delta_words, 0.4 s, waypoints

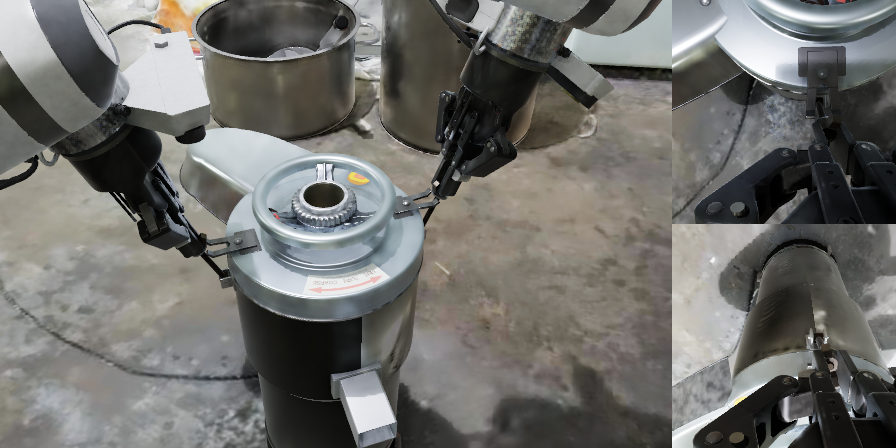R 120 457 599, -33 94 -11, 31 0 -95, 13. L -160 458 504, 31 94 12, 30 3 -95, 14. Camera 428, -1 66 76, 100 1 0

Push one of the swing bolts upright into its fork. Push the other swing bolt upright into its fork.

R left 11 up 5 near 4 tipaway 2 tipright 5 close 13 L right 10 up 5 away 4 tipnear 3 ccw 1 tipleft 3 close 13
